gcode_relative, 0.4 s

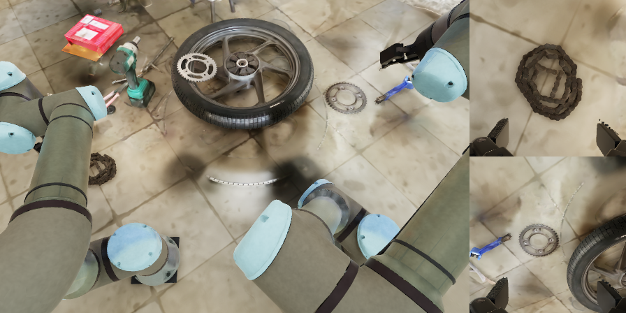R 372 -368 423, 48 -3 -87, 1 100 -3, 88. L 302 541 183, 1 0 -100, 82 -58 1, 87. Camera -152 45 936, 48 0 -88, -3 -100 -2

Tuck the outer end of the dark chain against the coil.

M2
